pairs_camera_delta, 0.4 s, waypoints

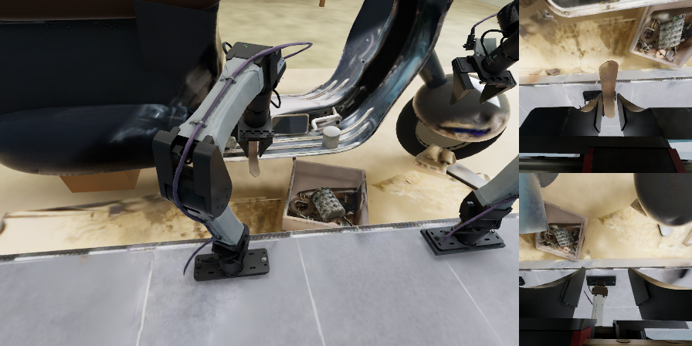R 608 -217 732, -5 33 94, 99 -7 8, 87. L -16 -57 655, -8 45 89, 100 -1 10, 29. Camera 593, 0 -72 -70

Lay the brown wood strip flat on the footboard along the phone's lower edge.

R: position x=+0 y=+0 z=+0 | L: position x=+70 y=-63 z=+64 rotation rx=+3.9 ry=+20.5 rz=+26.6 grip=-29
